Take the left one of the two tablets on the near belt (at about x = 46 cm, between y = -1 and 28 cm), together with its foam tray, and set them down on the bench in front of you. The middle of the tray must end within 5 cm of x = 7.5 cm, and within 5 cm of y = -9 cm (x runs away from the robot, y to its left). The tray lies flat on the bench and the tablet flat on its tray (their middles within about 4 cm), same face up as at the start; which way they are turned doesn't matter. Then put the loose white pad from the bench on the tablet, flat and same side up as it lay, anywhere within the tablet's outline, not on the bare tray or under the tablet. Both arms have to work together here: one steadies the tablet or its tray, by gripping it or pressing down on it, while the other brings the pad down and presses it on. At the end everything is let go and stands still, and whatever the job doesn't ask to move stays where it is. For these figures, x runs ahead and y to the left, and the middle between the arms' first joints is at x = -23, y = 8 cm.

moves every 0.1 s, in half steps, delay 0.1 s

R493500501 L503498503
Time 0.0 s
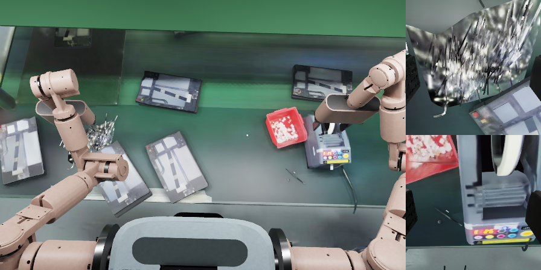C570 R606740341502600501600498495082e638705304 L393765351499600504600501497082e417733306

R483500504501502502500 L508496512500498497500
R464502507501504504500 L514492522502496493500
R448504511502506506500e492486509 L519490528503494492500
R424506516505508509500e485486513 L527486540504490489500
R415506521506510510500 L535486549504488486500
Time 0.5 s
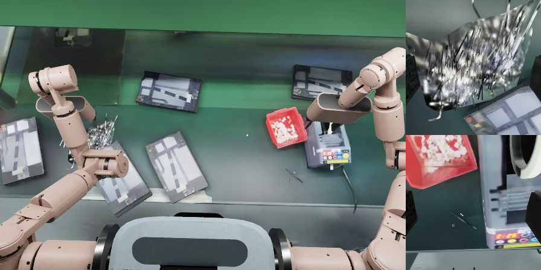C570 R597742343499600502599501490082e635705305 L395764355502600505600498502082e417730308

R397510528507516515500 L541484560505488485500
R383512536509520519500 L548484564504486483500e498468523
R381514540510522521500e447522515 L548486564504486483500e491472521
R379514544510524523500e448524511 L546488566505488485500
R385514547510524523500 L549490566506486482500
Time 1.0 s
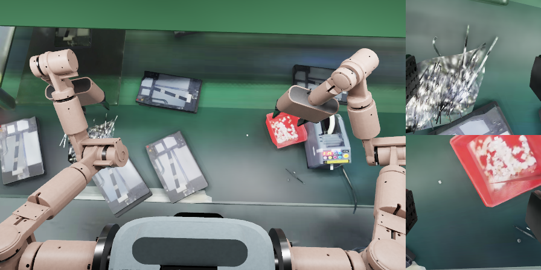C570 R570745352485598512594518472082e623710309 L406762370515599509598484515082e419722313

R387516550513526524500 L552494563506486482500
R387518556513528524500 L552496563506486482500e489484512
R390520556511528525500 L554498562506486482500e484488512
R392520559511526525500 L553502560504486483500
R395522562510524523500 L551502562504486483500
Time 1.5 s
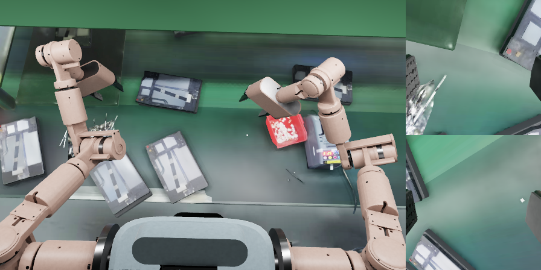C570 R542750366469591528578541452082e608719309 L419762386528595516591469527082e418717316

R400524565510524521500 L553502560506486482500
R399528570509524519500 L555506561504486480500e482494507
R407532570507520518500 L554508556504486483500e478498506
R410534576507518518500 L550512557504486483500
R424536571505512512500 L548512549502486485500
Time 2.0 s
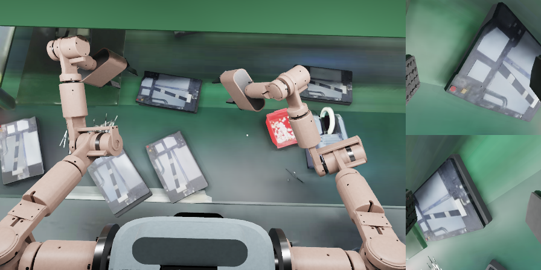C570 R518757386461581544556559442082e591726306 L432765401540589524580454538082e416714318

R437534565502506506500 L544510544504488486500
R455530555 L537506537504490489500e487502503
R466524546 L531506529502492490500e481504503
R479516531 L519504518502496493500
R486508517 L512502511
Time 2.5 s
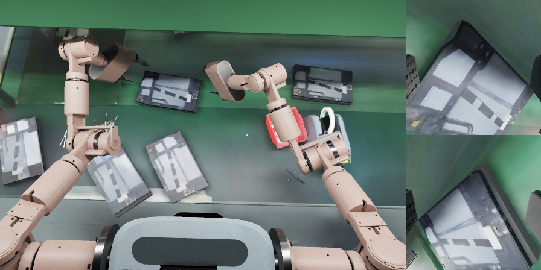C570 R506767400460579547551561440082e579723307 L441767411546584530571445544082e414714319

R492502507 L508498506
R496498501 L505498503
R497498500 L503494503
R497498500 L504494502
L504494502
R497498500 L504496502
L503498503
hold
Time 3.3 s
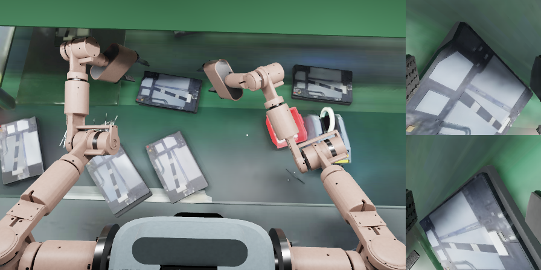C570 R505767402460579547551562440082e577721308 L442768412546583530570445545082e414714319

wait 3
R496502498 L496502498
R492506497 L493504498
R483518496 L493518498500504500500
R479528494 L495528497
R482536494 L499534496500504500500e473516497
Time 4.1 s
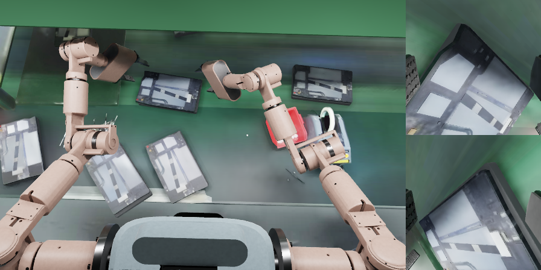C570 R503769402460579547551562440082e576721307 L441770412547583530571444543082e413714319

R486540496500502500500 L505534496500506500500e473514497
R489540499 L505538496
R490538498e499500498 L509536498
R492530499e503496503 L510532496
R494526500 L510528496
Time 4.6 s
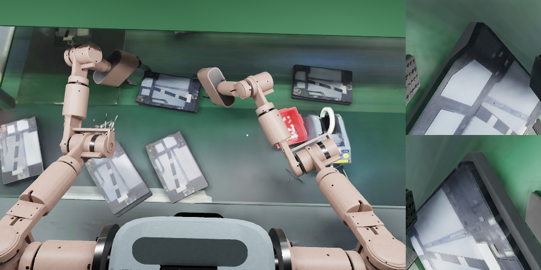C570 R499779401460579547551562440082e573723306 L442778412548583529572444542082e409717318

R494514502 L513516497
R491506502 L514506495e493512495
R490500501 L513502497e490510498
R490498501 L509502498
R491500502 L507502499
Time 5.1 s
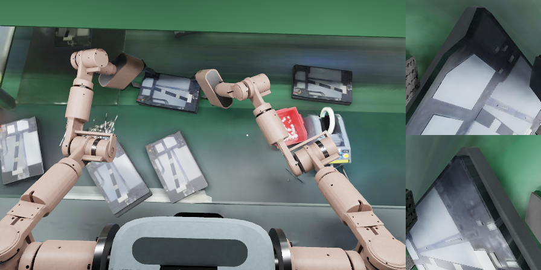C570 R498782402460579547551562440082e572722306 L446781410548583528572444541082e409719317

R493500501 L507500499
R496500501
Re505492506
Re505494506
hold
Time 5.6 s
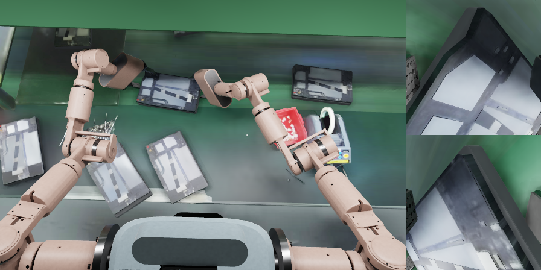C570 R497782402461579547551561440082e572721306 L446781411548583528572445541082e409719317

hold
hold
L500504500
L500506500
R497500500 L503502500
R494498500 L506498498
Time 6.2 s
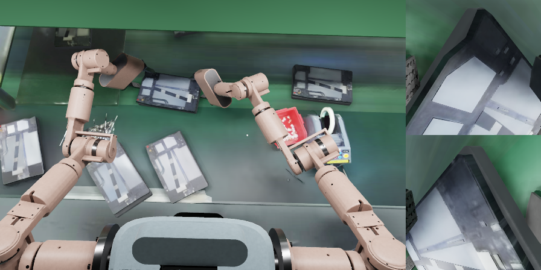C570 R497782402461579547551561440082e572721307 L446782411548583529572444541082e409719317

R493494501 L507496499
R490492501 L509496498e486506499
R490492501 L509492498e484506500
R490488501 L507492496
R490480501e505484512 L510482499
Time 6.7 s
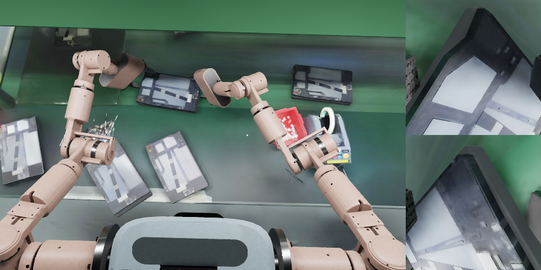C570 R497782402462580547552561440082e571719307 L446781411546584529573446541082e408720317

R490472501e506480513 L510474499
R493460501 L509466498
R493452501 L507456499e487494506
R493456501 L509458498e484494506
R493460501 L507464499
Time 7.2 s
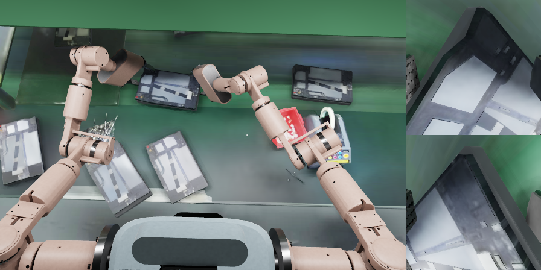C570 R497774402463580547553560440083e572716309 L446774410546584529574446541082e407719318

R493476501 L507480499
R493488501 L507492499
R493494498 L507496499
R493494498 L507496499
R492494499 L507498499
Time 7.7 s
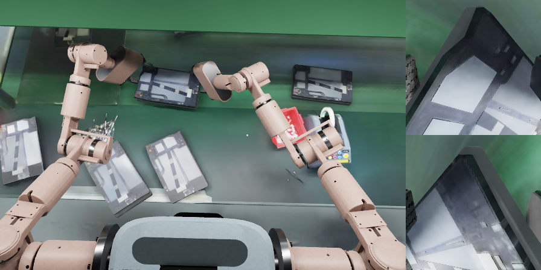C570 R497771403463580547553560440083e573715310 L446771410546584529574446541082e406718319

R492494499 L507498499
R492494499 L509496498
R492494499 L509496498
R493494498 L507498499
R493494498 L508498501
R492494499 L508496501
R492496499 L507496499
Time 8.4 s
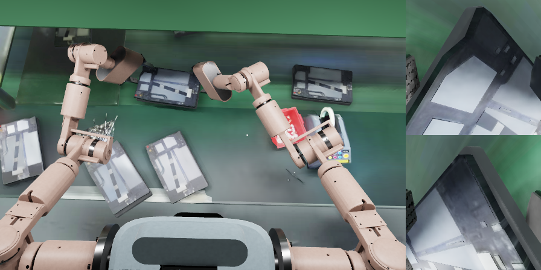C570 R497771403463580547553560440083e573715310 L446771410546584529574446541082e406718319

R493496498 L509496498
R493494498 L509496498
R492494499 L507498499
R492496499 L507498499
R492494499 L507496499
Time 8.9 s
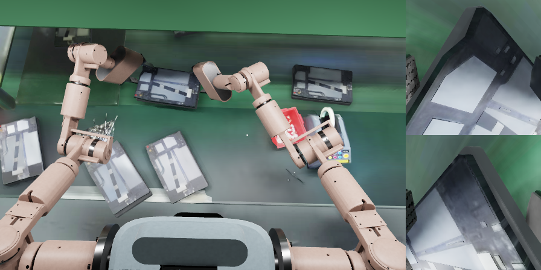C570 R497771403463580547553560440083e573715310 L446771410546584529574446541082e406718319

R493494498 L509496498
R493494498 L509498498
R492494499 L507498499
R492496499 L507496499
R493496498 L508496501
R494494500 L507498499
R493494501 L509496498
R492494499 L509496498
R493494498 L507498499
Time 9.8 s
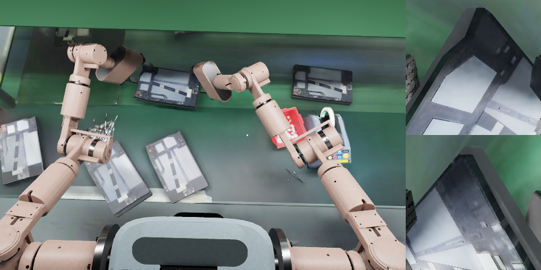C570 R497771403463580547553560440083e573715310 L446771410546584529574446541082e406718319

R493496498 L507498499
R492496499 L509498498
R492494499 L507496499
R493494498 L507496499
R494494500 L507498499
R493496501 L509498498
R492496499 L509496498
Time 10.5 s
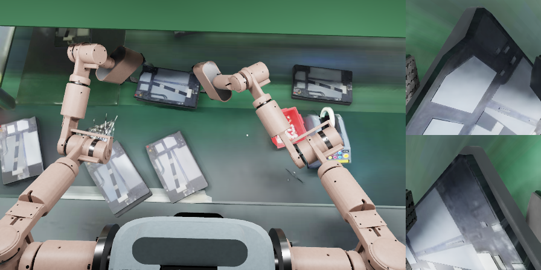C570 R497771403463580547553560440083e573715310 L446771410546584529574446541082e406718319

R492494499 L507498499
R492494499 L507498499
R493494498 L507498499
R493494498 L507496499
R492494499 L507496499
R492494499 L509498498
R493494498 L509498498
R496494495 L512498495
R499494490 L513496491499500498500
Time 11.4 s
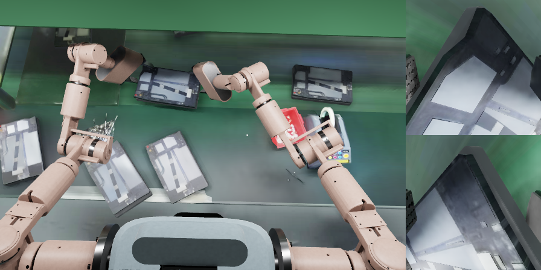C570 R497771402462580547553560440083e573715310 L446771410546584529574446541082e406718318

R507496478500498503500 L523496480499504498500
R515494468500496503500 L530496471499508496500
R524494455498494501500 L541496459499510496500e497524487
R529492448498494501500 L546494452499512498500e498526486
R539490435498492501500 L555492439499516498500
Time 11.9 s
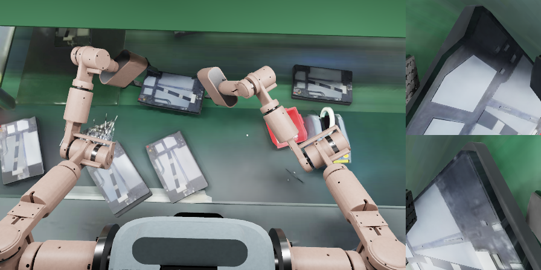C570 R501770394461580545555560442083e582721308 L452770404548584526576446536082e407722316

R543490425500490500500 L566488432499518498500
R553492417499488498500 L575490424500520500500
R553494414499486498500 L576492423500520500500e511526482
R554496416499486498500 L578496419497522500500e504522486
R555500417499486498500 L575500419498522501500
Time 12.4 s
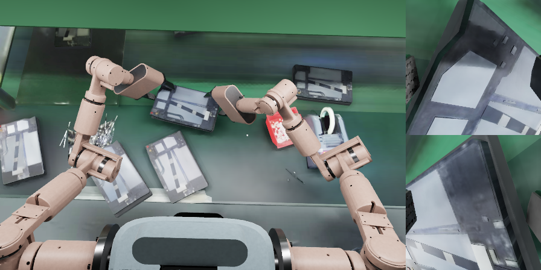C570 R514768374458581540563558448083e600729303 L468768386550585517582447522082e411729311

R558500418497486497500 L581498419500522500500
R558502420497486497500 L582498421500522500500
R558500420499484496500 L582498423500522503500e510504496
R561500421499484496500 L585498421500522503500e504498502
R560498426499484496500e585478476 L580500425501522504500
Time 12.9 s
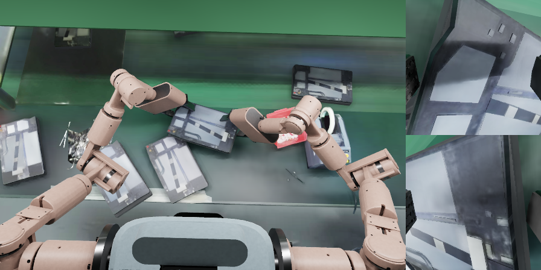C570 R529768352456584532572554457083e621728296 L487768367549587507587451505083e417732308

R565500425498484494500e632394502 L585498424501520504500
R569500427496484493500 L588496421500520503500
R577500433498482491500 L589496423500520503500e525484507
R575496443501482492500 L586498425500520503500e519478513
R569498448501484492500e548306498 L577504430503520503500
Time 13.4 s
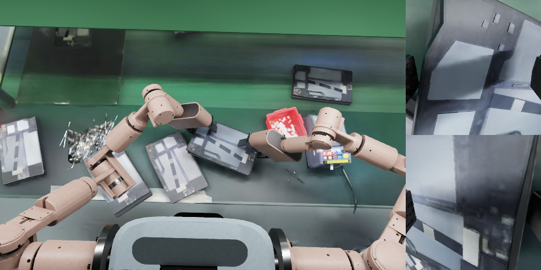C570 R546770330457588520581548467084e649698296 L507769348545590499589456488083e425730308

R556506454502488493500e520352496 L568510441503514503500
R551512461502488493500 L562512449501512502500e525482505
R538516470500488494500e506448492 L551520458501510502500e514482509
R526522478500492497500 L539526469501508502500
R512528484 L528528478
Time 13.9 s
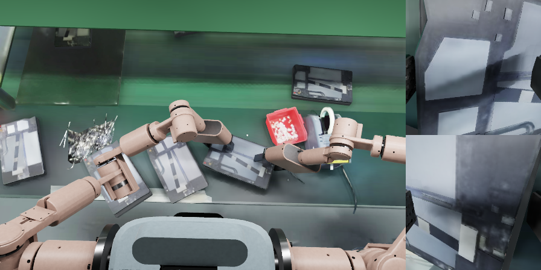C570 R559774319460590515587543475084e655668295 L521774335540591496589460477083e430727308

R508532491500496500500 L522528483
R502528496 L513526491
R499522498 L507522496e491500505
R497516500 L504516499e490498506
R497512500e492496507 L500512500
